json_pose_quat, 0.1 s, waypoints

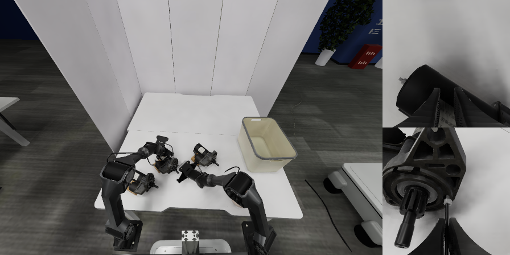R 356 80 59, 58 58 -57, 76 -65 10, 3. L 443 202 96, 47 -11 -88, -23 -97 -1, 13. Camera -99 9 913, 69 3 -72, 5 -100 2
{"right": {"position": [0.356, 0.080, 0.059], "rotation": [0.151, -0.794, -0.393, -0.438], "gripper": 0.003}, "left": {"position": [0.443, 0.202, 0.096], "rotation": [0.026, 0.962, -0.115, 0.248], "gripper": 0.013}}

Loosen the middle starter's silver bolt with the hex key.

{"right": {"position": [0.361, 0.077, 0.061], "rotation": [0.063, -0.723, -0.509, -0.463], "gripper": 0.000}, "left": {"position": [0.438, 0.204, 0.089], "rotation": [0.026, 0.967, -0.112, 0.228]}}
